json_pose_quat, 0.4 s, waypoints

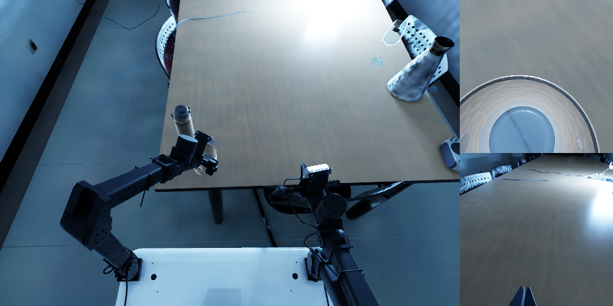R 288 -267 184, 98 16 -10, 16 -99 0, 0. L 378 66 97, 57 -39 -72, -54 -84 2, 75. Camera -84 -24 891, 52 0 -86, 0 -100 0
{"right": {"position": [0.288, -0.267, 0.184], "rotation": [0.055, -0.739, -0.062, -0.669], "gripper": 0.000}, "left": {"position": [0.378, 0.066, 0.097], "rotation": [0.116, 0.891, -0.258, 0.355], "gripper": 0.075}}

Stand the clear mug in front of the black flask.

{"left": {"position": [0.387, 0.122, 0.097], "rotation": [0.041, 0.924, -0.095, 0.369], "gripper": 0.060}}
